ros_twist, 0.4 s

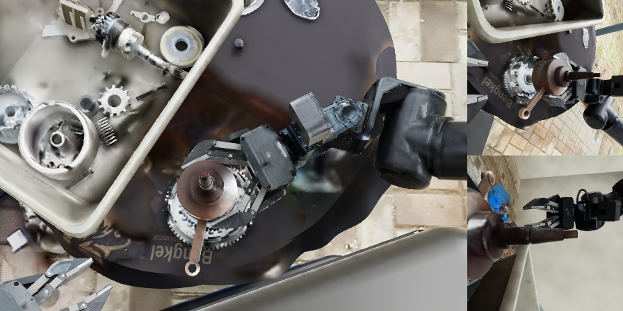R 263 33 88, -17 98 3, 98 17 -4, 75. L 201 184 132, 26 -72 -64, -94 -34 0, 32. Camera 157 22 797, 20 -7 -98, -31 -95 0

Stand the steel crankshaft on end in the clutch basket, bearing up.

right_twist: {linear: {x: 0.001, y: 0.002, z: -0.007}, angular: {x: 0.02, y: -0.01, z: 0.00}}
right_gripper: {position: 0.034}
left_twist: {linear: {x: 0.000, y: 0.000, z: 0.000}, angular: {x: 0.00, y: 0.00, z: 0.00}}
left_gripper: {position: 0.032}
